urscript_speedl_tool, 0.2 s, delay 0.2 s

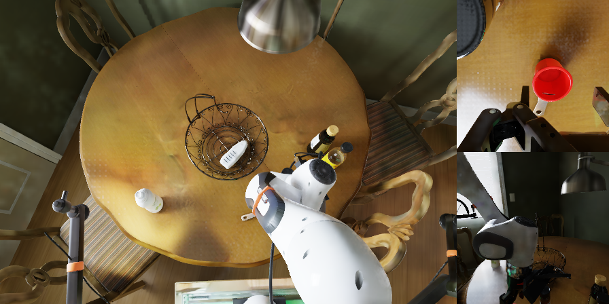R 152 925 124, -18 98 -10, 42 -2 -91, 68. Camera 1004, 0 94 33, 100 0 0

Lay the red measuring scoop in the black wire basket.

speedl(in_tool([0.002, 0.002, 0.000, 0.00, 0.00, 0.00]), a=5)
rq_move(56)
